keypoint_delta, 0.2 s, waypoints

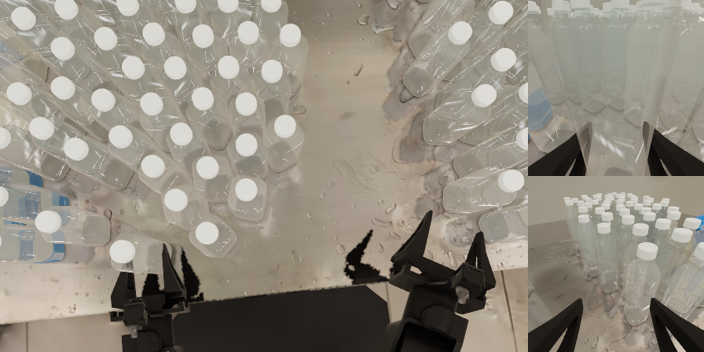R 243 684 43, 38 23 89, 92 1 -40, 66. L -173 787 14, -14 10 98, 99 0 14, 49. Camera 872, 0 99 16, 100 0 0

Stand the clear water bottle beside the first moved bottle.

R502513525550505492533503462 L489505538471499499497498495
